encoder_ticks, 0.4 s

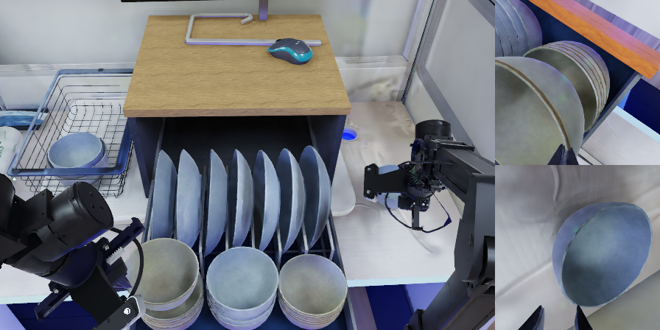R joints -12 80 52 -30 -1 -90, 343 -371 48, 47 -10 -88, 86 -17 48, 22. L joints -73 46 66 -82 -10 79, 82 160 181, 22 -40 -89, -44 77 -45, 3. Camera -255 10 741, 71 -5 -70, -6 -100 1
1909,2963,2643,1712,2033,1025,22,1214,2575,2798,1110,1940,2949,3

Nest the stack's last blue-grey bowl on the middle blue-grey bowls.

1907,2963,2643,1714,2030,1024,22,1212,2566,2788,1140,1924,2940,0
